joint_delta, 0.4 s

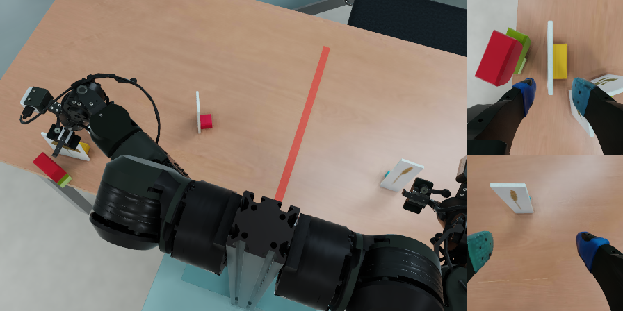R joints -24 35 24 119 43 -1 -61, 256 -291 218, 64 -2 -77, -3 -100 0, 74. L joints -24 -9 -62 79 23 30 68, 170 482 145, -7 52 -85, 100 7 -4, 32. Camera -108 -5 970, 38 13 -92, 33 -95 0

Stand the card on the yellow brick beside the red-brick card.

R495502507504504502498501 L495496492490500510488501
